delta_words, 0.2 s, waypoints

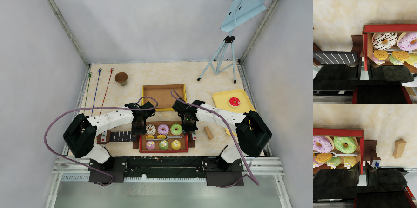R 131 892 320, 0 100 10, 100 0 2, 16. L -133 900 314, -5 99 10, 100 5 -1, 17. Camera 960, -4 87 50, 100 4 0

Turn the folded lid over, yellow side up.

R up 70 tipaway 1 cw 1 close 1 L right 10 up 70 tipright 3 close 1
